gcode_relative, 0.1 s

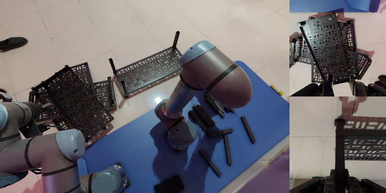R 402 -606 159, 87 -3 -49, 5 100 1, 21. L 377 290 421, 45 2 -89, 1 100 3, 36. Camera -2 24 1003, 34 -20 -92, -51 -86 0

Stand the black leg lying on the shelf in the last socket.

T1 G91 G1 X1.0 Y-3.7 Z0.0 A0.0 B0.0 C0.3 S0.4
T2 G91 G1 X0.0 Y0.0 Z0.0 A0.0 B0.0 C0.0 S36.4
